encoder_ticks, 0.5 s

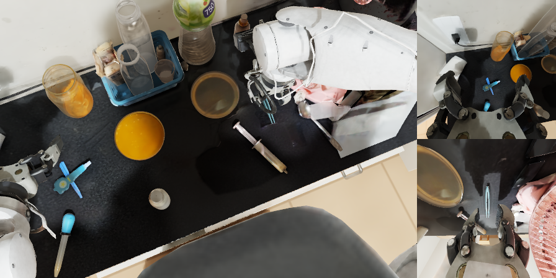R joints -151 46 142 -95 37 44 57, 424 -246 39, -1 0 -100, -9 -100 0, 38. L joints 70 -54 -85 -135 56 24 -81, 457 234 200, 80 -15 -58, -16 -99 3, 120. Camera 185 -6 887, 23 -9 -97, -38 -93 0
331,2573,3659,971,2471,2552,2702,38,2840,1428,1080,510,2682,2315,1131,120

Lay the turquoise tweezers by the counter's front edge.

324,2572,3658,966,2473,2555,2689,37,2840,1428,1080,510,2682,2315,1131,120
